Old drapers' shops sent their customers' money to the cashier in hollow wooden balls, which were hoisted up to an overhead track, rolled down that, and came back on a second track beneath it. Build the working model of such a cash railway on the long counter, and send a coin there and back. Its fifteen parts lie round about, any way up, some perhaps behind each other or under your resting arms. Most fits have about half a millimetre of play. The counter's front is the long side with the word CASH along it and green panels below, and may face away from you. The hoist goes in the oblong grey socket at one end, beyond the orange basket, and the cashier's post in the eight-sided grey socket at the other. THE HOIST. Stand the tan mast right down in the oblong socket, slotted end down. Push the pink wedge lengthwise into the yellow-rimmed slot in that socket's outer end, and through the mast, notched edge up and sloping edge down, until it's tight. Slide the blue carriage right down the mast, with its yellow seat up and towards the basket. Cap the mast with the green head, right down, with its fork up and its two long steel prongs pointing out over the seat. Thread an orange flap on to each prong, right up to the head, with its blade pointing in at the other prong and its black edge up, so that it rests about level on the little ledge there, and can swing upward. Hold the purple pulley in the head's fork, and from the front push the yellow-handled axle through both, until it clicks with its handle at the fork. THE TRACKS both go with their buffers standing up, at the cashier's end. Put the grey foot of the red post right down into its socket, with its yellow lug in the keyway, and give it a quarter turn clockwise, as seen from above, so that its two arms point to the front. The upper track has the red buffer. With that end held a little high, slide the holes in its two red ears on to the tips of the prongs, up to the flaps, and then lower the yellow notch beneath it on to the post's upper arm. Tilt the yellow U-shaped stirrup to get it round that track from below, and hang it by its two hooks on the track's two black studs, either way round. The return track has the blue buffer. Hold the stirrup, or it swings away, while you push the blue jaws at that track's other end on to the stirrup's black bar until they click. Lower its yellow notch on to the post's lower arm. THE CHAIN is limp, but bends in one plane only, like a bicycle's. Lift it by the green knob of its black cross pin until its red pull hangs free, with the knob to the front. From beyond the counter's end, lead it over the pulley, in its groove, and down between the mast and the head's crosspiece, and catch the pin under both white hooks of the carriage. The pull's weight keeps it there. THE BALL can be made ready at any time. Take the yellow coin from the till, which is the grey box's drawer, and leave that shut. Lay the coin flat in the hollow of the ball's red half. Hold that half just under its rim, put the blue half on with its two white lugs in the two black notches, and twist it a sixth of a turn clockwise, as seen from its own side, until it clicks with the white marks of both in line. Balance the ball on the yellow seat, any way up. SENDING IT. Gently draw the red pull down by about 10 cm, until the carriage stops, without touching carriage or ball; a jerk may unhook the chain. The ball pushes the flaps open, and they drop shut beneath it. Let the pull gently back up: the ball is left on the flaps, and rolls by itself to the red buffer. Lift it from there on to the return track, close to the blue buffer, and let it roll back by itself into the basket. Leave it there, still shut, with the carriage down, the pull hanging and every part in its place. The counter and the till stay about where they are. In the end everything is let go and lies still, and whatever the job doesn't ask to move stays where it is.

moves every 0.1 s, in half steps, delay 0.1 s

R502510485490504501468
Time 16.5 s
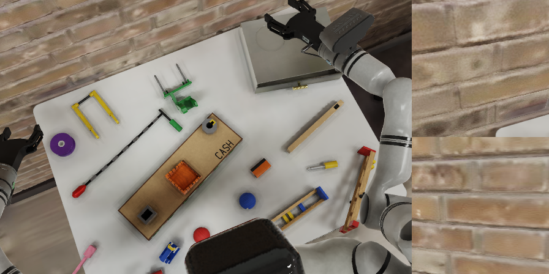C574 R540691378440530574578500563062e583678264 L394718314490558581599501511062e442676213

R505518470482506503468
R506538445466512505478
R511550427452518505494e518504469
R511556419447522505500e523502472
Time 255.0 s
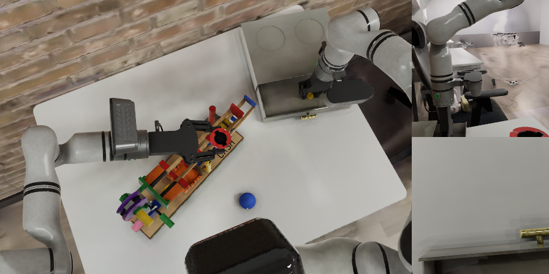C574 R570745348500600499401500485028e589636306 L508690301596524513513502401039e438660239

R499506497
R499504497
hold
hold
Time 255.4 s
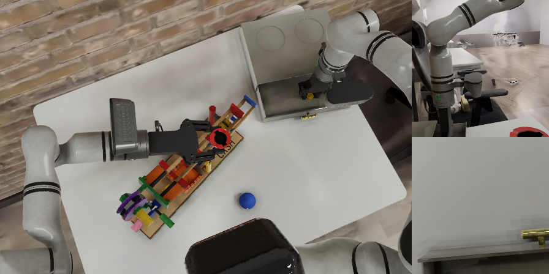C574 R570746348500600499401500485028e589637306 L508690301596524513513502401039e438660239

hold
R500502500502500501472
R500502500502500501472
R503500502500500500484
R502500501500500500484
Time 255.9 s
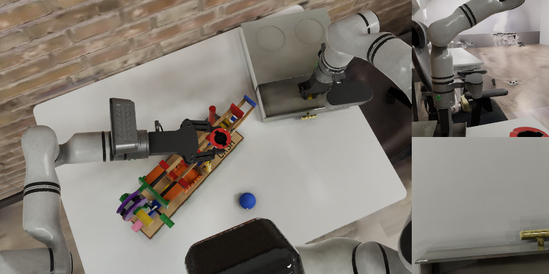C574 R570746348500600500401500485017e589637306 L508690301596524513513502401039e438660239

R498500499500500500484
hold
hold
hold
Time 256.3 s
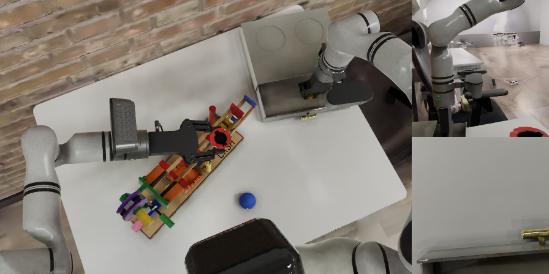C574 R570746348500600500401500485017e589636306 L508690301596524513513502401039e438660239

R500484500
R497468501
R504460500
R504462498
R503464481
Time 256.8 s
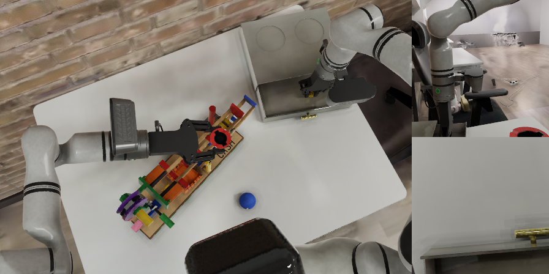C574 R569741347500600500401500485017e592632306 L508690301596524513513502401039e438660239

R502468463501496498490
R506462449500494496490
R508454443500494496490
R509472449502494497490
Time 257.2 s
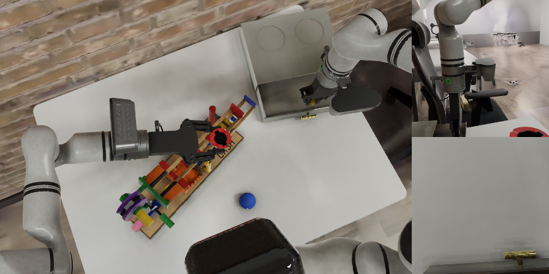C574 R568734338500600499402500482017e599625304 L508690301596524513513502401039e438660239

R512494455502496497490
R507526459499496497490
R503548466
R501560472500496500490e502548494
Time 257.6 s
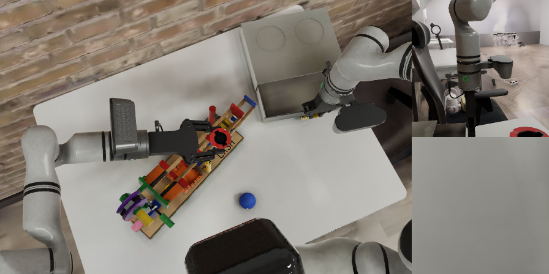C574 R569734329502600500402502480017e603622302 L508690301596524513513502401039e438660239

R500562481e498552492
R497542501
R494520513
R490504534
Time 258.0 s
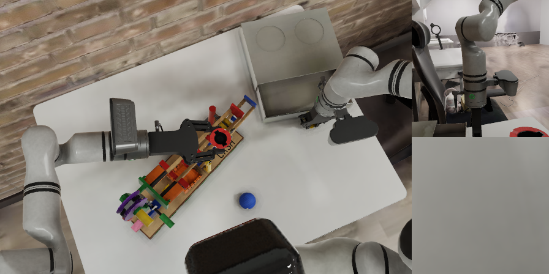C574 R569744327502600500402502478017e602630302 L508690301596524513513502401039e438660239

R486500545
R482498555
R481500552
R481500552
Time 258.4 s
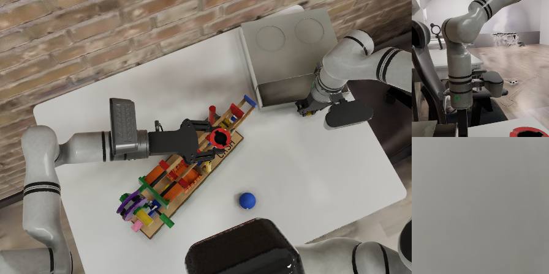C574 R567745337502600500402502478017e596632304 L508690301596524513513502401039e438660239

R480500554
R479500544
R481500533
R485500524
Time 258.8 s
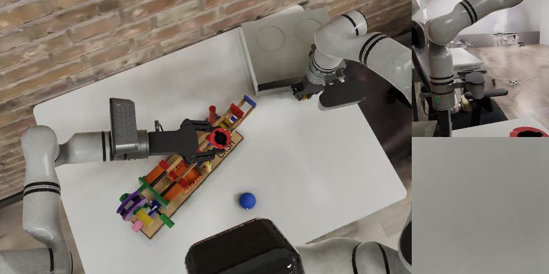C574 R565745348502600500402502478017e587636306 L508690301596524513513502401039e438660239

R488500519
R489500510
R492498505
R494498501
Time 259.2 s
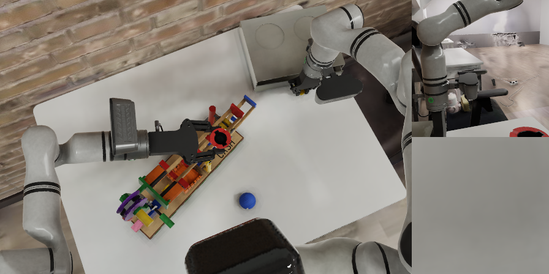C574 R564745350502600500402502478017e583637307 L508690301596524513513502401039e438660239

R496498502
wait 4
R501492491
R504484479
R504474474
R497468479
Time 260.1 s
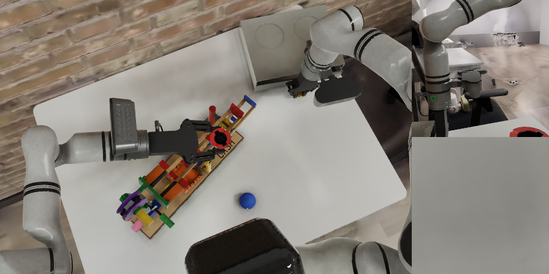C574 R562742347501600500402501478017e586634307 L508690301596524513513502401039e438660239

R469446471
R451428462
R436412459500496500490
R434408458501494498490
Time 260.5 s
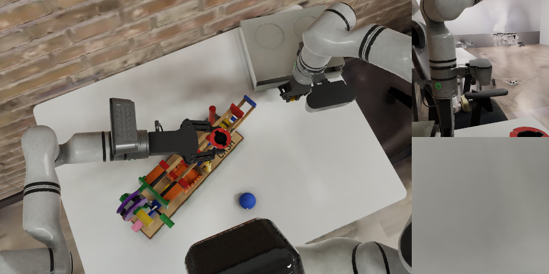C574 R553731339501600500402501478017e589626308 L508690301596524513513502401039e438660239

R428406457
R427406454500496500490
R426406453e468462506
R426408453500496500490e459466505
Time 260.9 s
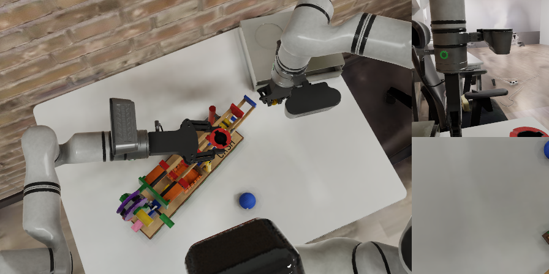C574 R538712330501600500403501476017e584615310 L508690301596524513513502401039e438660239

R426412448500494500490
R426410448
R423408449500494500490
R423408449
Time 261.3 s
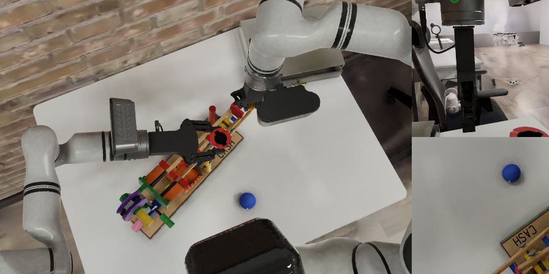C574 R522693320500600500403500475017e574607310 L508690301596524513513502401039e438660239

R426412448
R429418451500496500490
R450442463e446480485
R470462476e464492489
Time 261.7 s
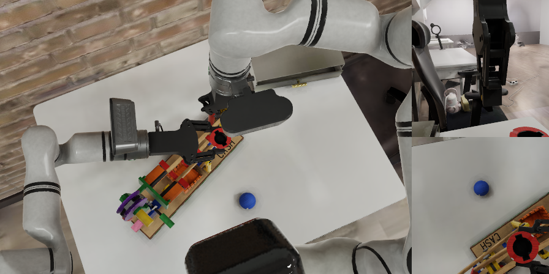C574 R507676310500600500404500473017e561599307 L508690301596524513513502401039e438660239

R491486492
R498496496
hold
hold
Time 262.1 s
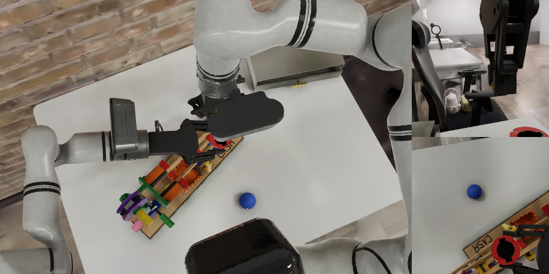C574 R505672308500600500404500472017e557598306 L508690301596524513513502401039e438660239

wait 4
R508520484503500502490
R514538471504500505490
R511532476503500507490
R507526485503500507490
R506524487
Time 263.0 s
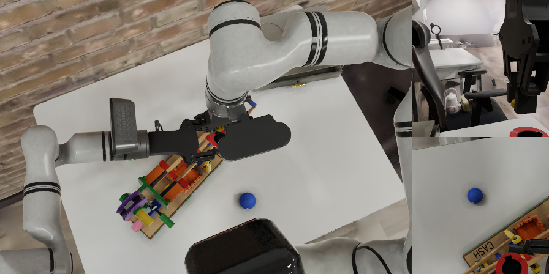C574 R507678303497600502404498472017e561600308 L508690301596524513513502401039e438660239

R506524490
R504518493502502501490
R502516497
R499516497
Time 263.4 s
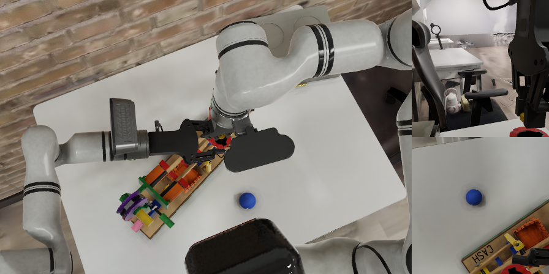C574 R508682301496600503404497472017e563601309 L508690301596524513513502401039e438660239

R500514500
R500514500
R500516500
R498516499
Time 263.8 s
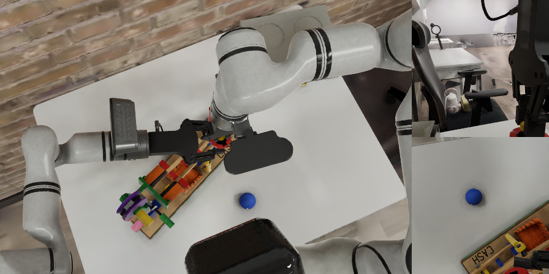C574 R508685301496600504404497472017e563603309 L508690301596524513513502401039e438660239

R500508500
hold
hold
hold
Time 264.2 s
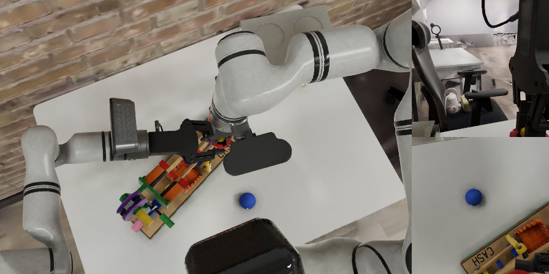C574 R508686301496600503404497472017e563604309 L508690301596524513513502401039e438660239

R500502500499500502514
R500502500500500500508
R500500500500500500506
hold
hold
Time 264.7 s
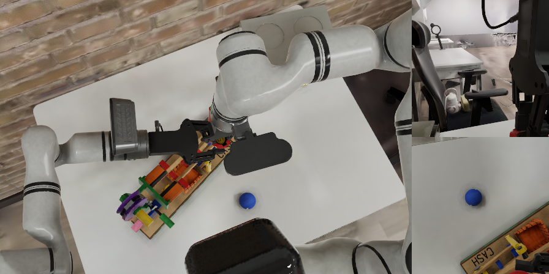C574 R508687301496600503404497472025e563603309 L508690301596524513513502401039e438660239

hold
R500482500
R500466500
R501448503502498501533
R503438502500498500533
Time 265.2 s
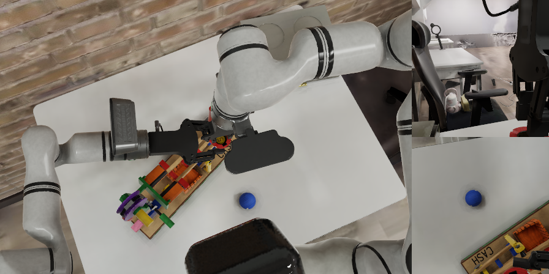C574 R508682301496600503404497472029e564601309 L508690301596524513513502401039e438660239

R507448507497494501523
R510464511494488501506
R528488501488486500500
R538506489482484498500
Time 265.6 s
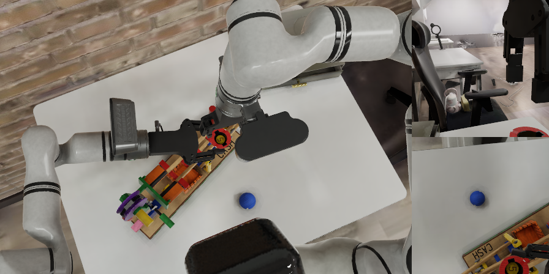C574 R510673302495600500406495465056e566598308 L508690301596524513513502401039e438660239

R563530469474478496500
R577546454465472495500
R579554446471462498500e555564511
R569552447476456504500
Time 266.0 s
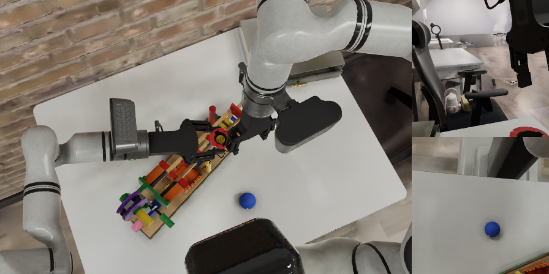C574 R523680295499598481415489448056e575605310 L508690301596524513513502401039e438660239

R541558450496448507500
R514564459512444510500
R484588454520442513500
R472608454526446512500
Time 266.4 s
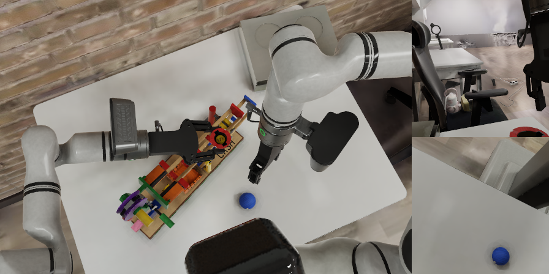C574 R530693286503598482442487420056e579615310 L508690301596524513513502401039e438660239

R464610449521456511500
R463606453516468508500e433586490
R472578466510480504500e451572488
R482552469502488501500
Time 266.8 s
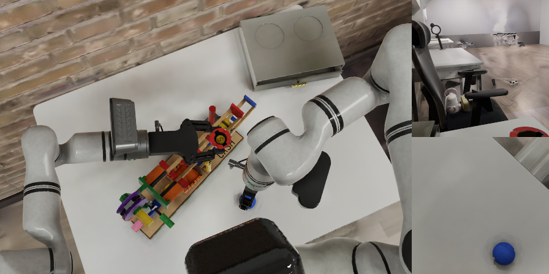C574 R524714278500600497466497406056e568628310 L508690301596524513513502401039e438660239

R491524487
R497508493
hold
hold
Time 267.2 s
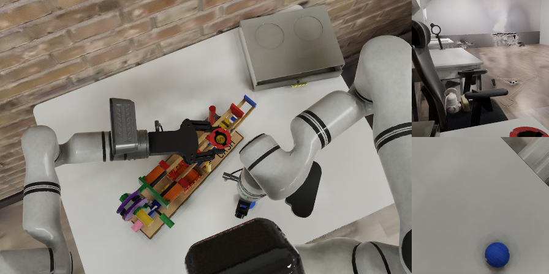C574 R522719275500600498470498405056e565634309 L508690301596524513513502401039e438660239

hold
R505518503
R511536505
R519562507
R522580507
R517570503
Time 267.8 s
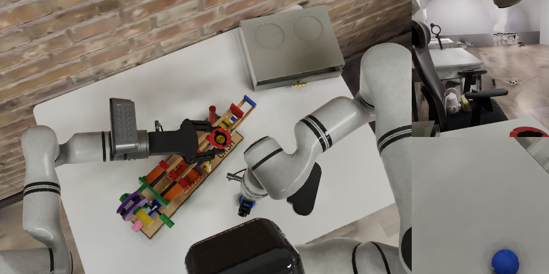C574 R525729277500600498470498405056e569638308 L508690301596524513513502401039e438660239

R508552498
R501540498
R499538497
R499534497
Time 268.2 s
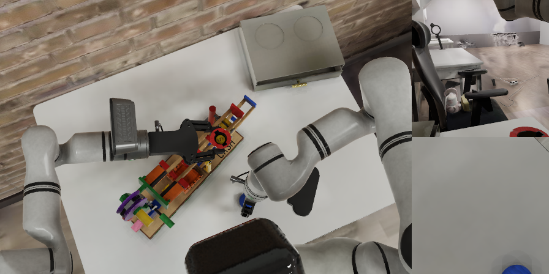C574 R527739277500600498470498405056e572644305 L508690301596524513513502401039e438660239

R500530496
R499516497500500500460
R498506499500500500460
R498500499500500500460e505508496
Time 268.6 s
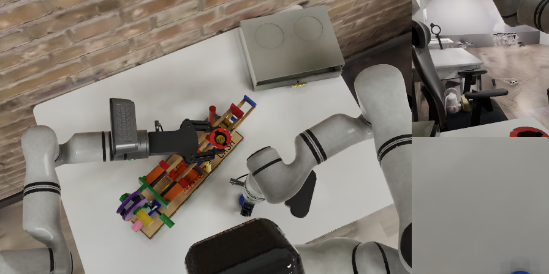C574 R527744277500600498470498405043e572647304 L508690301596524513513502401039e438660239

R500500500500500500460
R500500500500502500460
R500500500500500500460
hold
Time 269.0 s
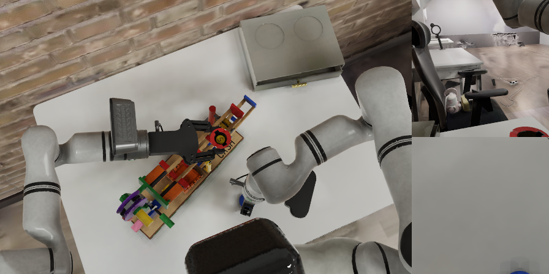C574 R527744277500600498470498405040e572648304 L508690301596524513513502401039e438660239

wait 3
R500484500 L498502499499500494490
R499466502 L497504498495502490490
R498442506 L501498498495502492490
R497430508502498501490 L504492500
R494402513502494501490 L502494501
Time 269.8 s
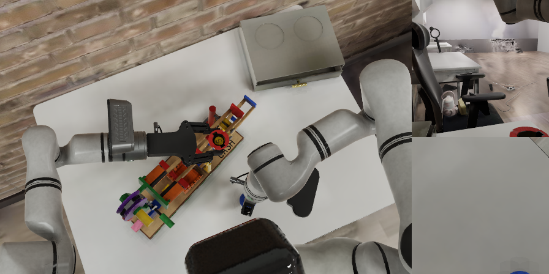C574 R526736276499600497470497405040e572643306 L508692300597521512512499401039e439659242

R492378516501492503490 L502496501
R488368523502490504490 L502496501
R488368523502488504490 L502496501
R480368528503482507490 L502496501
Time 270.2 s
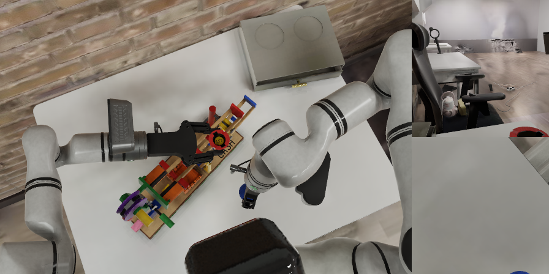C574 R524711279497600496476496403040e571628310 L508691300597521512512499401039e439659242

R475368532505476508490 L502496501
R464380541505470510490e503440499
R455392545505462515490e504458498
R449420551505456518490
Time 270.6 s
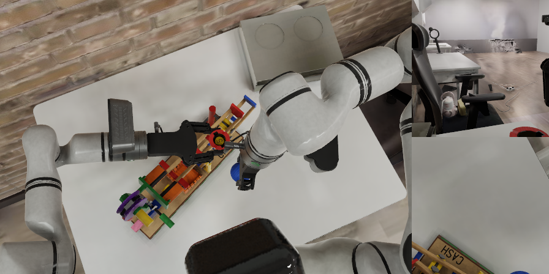C574 R517685285490599497498497400040e571614311 L508691300597521512512499401039e439659242

R440438557507452519490
R455456545506466513490
R470466528506480509490
R487482513502490504490
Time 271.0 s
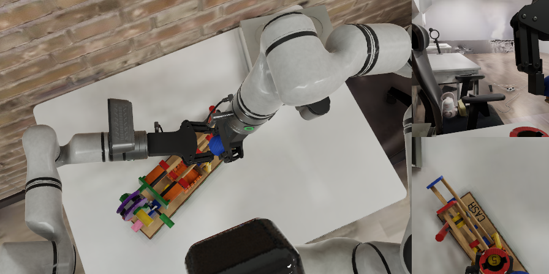C574 R507674295480598497528502404040e571610311 L508691300597520512512499401039e439659242

R495492504
hold
hold
hold
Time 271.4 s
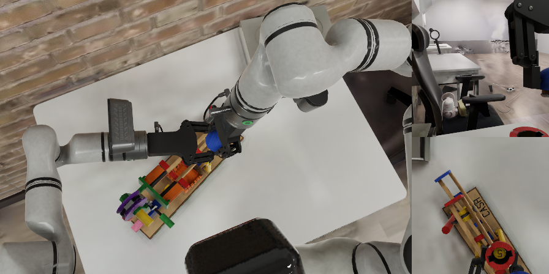C574 R506672296479598497530503405040e570610311 L508691301597520512512499401039e439659242

R504516512500502486490
R508530521499504476490
R505526515500502481490
R502520508500500486490
R504522509500500486490
